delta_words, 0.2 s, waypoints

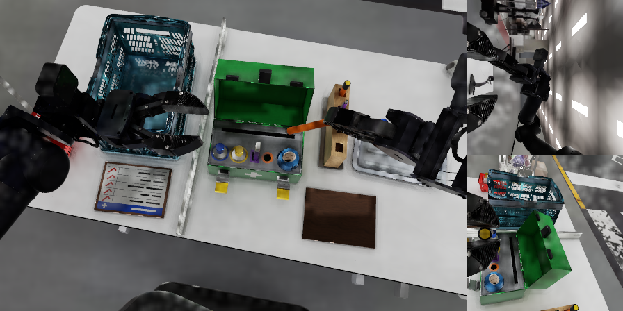R 173 587 269, -53 67 52, 74 67 -10, 15. L -55 537 239, 96 -21 -17, -18 0 -98, 45. Camera 913, 0 94 33, 100 0 0

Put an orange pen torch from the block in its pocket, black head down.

R left 23 up 10 near 22 tipaway 2 cw 1 tipleft 17 close 15 L right 3 up 2 away 1 tipnear 1 tipright 1 open 1
